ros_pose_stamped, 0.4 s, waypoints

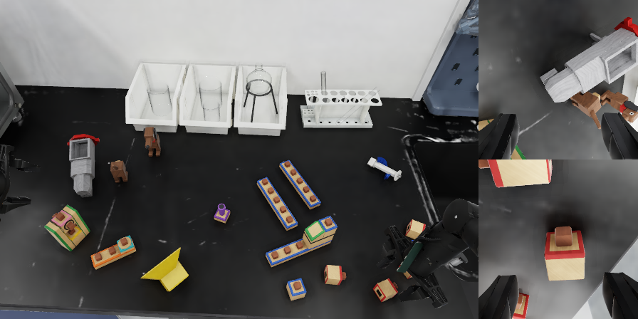R 289 -282 62, -9 27 -96, -92 -39 -3, 55. L 434 521 138, 58 -26 -77, 77 -14 62, 57. Camera -1 24 766, 65 3 -76, 5 -100 0
right_pose: {position: {x: 0.2888, y: -0.2822, z: 0.0619}, orientation: {x: -0.828, y: 0.543, z: 0.110, w: 0.089}}
right_gripper: {position: 0.0553}
left_pose: {position: {x: 0.4343, y: 0.5205, z: 0.1379}, orientation: {x: 0.740, y: 0.583, z: 0.156, w: 0.297}}
left_gripper: {position: 0.0569}

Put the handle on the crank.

right_pose: {position: {x: 0.2888, y: -0.2821, z: 0.0618}, orientation: {x: -0.827, y: 0.543, z: 0.110, w: 0.089}}
right_gripper: {position: 0.0555}
left_pose: {position: {x: 0.4589, y: 0.4957, z: 0.1428}, orientation: {x: 0.857, y: 0.444, z: 0.202, w: 0.167}}
left_gripper: {position: 0.0596}
